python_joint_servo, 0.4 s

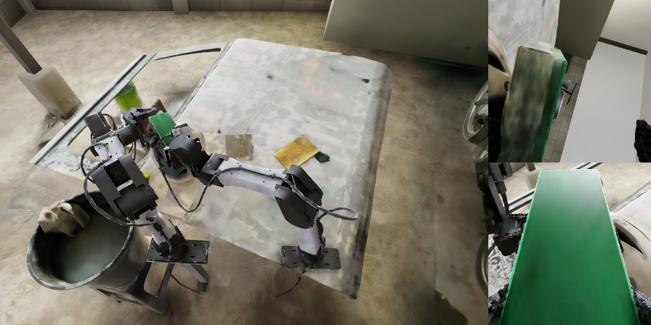R joints 64 109 86 -6 21 24, 297 244 222, 69 57 -45, 55 -81 -19, 74. L joints 39 96 68 -19 79 -57, 384 327 246, 71 -69 -14, 26 8 96, 92. Camera -192 -3 935, 52 2 -85, 5 -100 1
right.servo_j([1.118, 1.895, 1.500, -0.105, 0.370, 0.411])
right.gripper.move(0.074)
left.servo_j([0.683, 1.668, 1.180, -0.337, 1.384, -0.991])
left.gripper.move(0.092)

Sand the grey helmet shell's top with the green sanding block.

right.servo_j([1.171, 1.864, 1.447, -0.174, 0.408, 0.461])
right.gripper.move(0.060)
left.servo_j([0.678, 1.689, 1.145, -0.392, 1.324, -0.987])
left.gripper.move(0.094)
